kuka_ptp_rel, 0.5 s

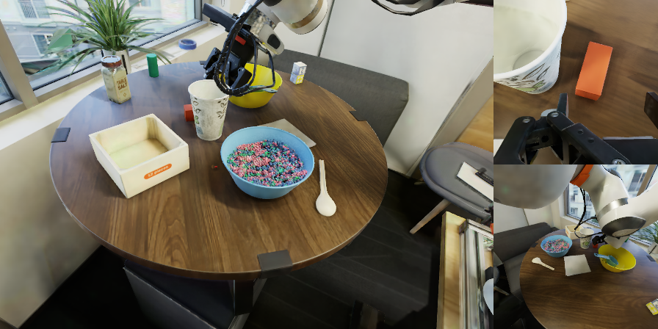R joints -18 42 15 -73 28 122 91, 795 14 49, 24 54 -81, 92 -39 1, 77. Camera 421 514 392, 33 -66 -67, -85 -52 10

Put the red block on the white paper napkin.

PTP_REL {A1 0.31, A2 1.17, A3 0.50, A4 -0.51, A5 0.15, A6 1.78, A7 -0.37}
GRIP(77.5)
